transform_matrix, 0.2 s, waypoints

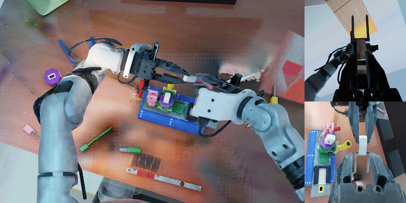R 328 -36 205, 35 75 -56, 87 -5 49, 25. L 335 1 202, -1 -100 -8, 87 -5 50, 12. Camera 97 3 961, 22 6 -97, 26 -96 0
right matrix: -0.340 0.871 0.354 0.328 0.661 -0.046 0.749 -0.036 0.669 0.489 -0.560 0.205; gripper: 0.025
left matrix: 0.500 0.866 -0.007 0.335 0.067 -0.047 -0.997 0.001 -0.864 0.498 -0.081 0.202; gripper: 0.012

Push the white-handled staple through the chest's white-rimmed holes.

right matrix: -0.331 0.874 0.355 0.329 0.665 -0.050 0.745 -0.034 0.669 0.483 -0.565 0.201
left matrix: 0.500 0.866 -0.005 0.335 0.068 -0.046 -0.997 0.001 -0.863 0.498 -0.082 0.202; gripper: 0.000
